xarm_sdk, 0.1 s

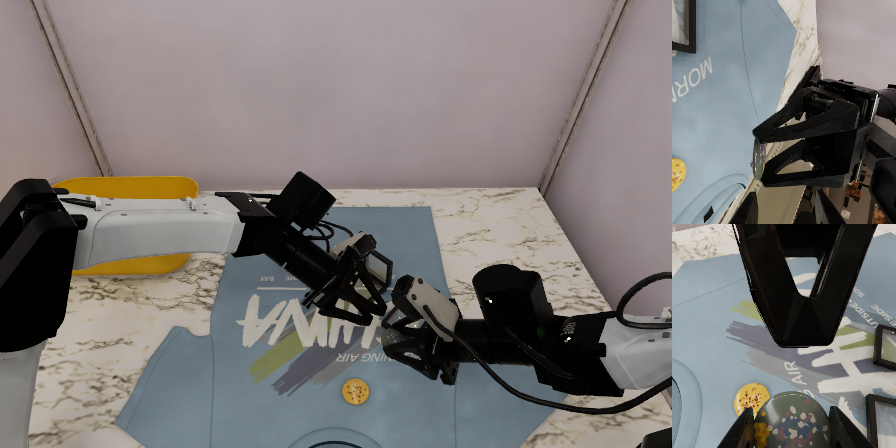R 201 -95 118, 36 80 -48, 91 -41 -1, 42. L 224 -57 156, -36 -79 -50, -19 -46 87, 35. Camera -156 3 642, 77 -1 -64, -1 -100 1
right.set_servo_cartesian([201.0, -95.4, 117.8, -179.3, -61.2, 64.9])
right.set_gripper_position(379)
left.set_servo_cartesian([223.9, -56.6, 155.8, 119.8, 1.0, -23.9])
left.set_gripper_position(318)

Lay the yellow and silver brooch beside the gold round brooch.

right.set_servo_cartesian([204.0, -89.8, 132.2, -180.4, -63.8, 66.4])
right.set_gripper_position(330)
left.set_servo_cartesian([219.6, -62.8, 141.1, 120.2, 1.0, -23.5])
left.set_gripper_position(326)
